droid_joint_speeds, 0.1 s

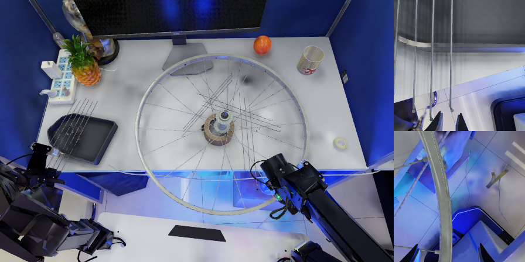R joints 33 67 48 -66 18 78, 188 -246 91, 20 -23 -95, -72 -70 2, 43. L joints 62 80 49 -50 28 70, 186 491 63, 46 -10 -88, -16 -99 2, 11. Camera 12 -14 886, 40 7 -91, 11 -99 -2

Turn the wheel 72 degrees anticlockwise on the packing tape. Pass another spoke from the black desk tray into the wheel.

[0.00, 0.00, 0.00, 0.00, 0.00, 0.00, 0.50, 0.01, -0.03, -0.03, 0.02, -0.01, -0.02, 0.88]
